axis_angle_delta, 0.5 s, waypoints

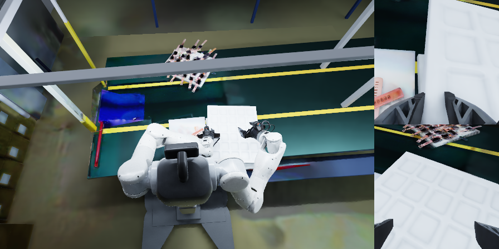R 352 -394 229, 74 33 -59, 41 -91 0, 80. L 400 -183 110, 77 -22 -60, -10 -97 23, 19. Camera -184 -21 1330, 46 -1 -89, -5 -100 -2

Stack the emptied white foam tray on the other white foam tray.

left position: -4.4 -0.8 -5.1; rotation: -0.65 0.41 0.65 8.6; gripper: 0.0
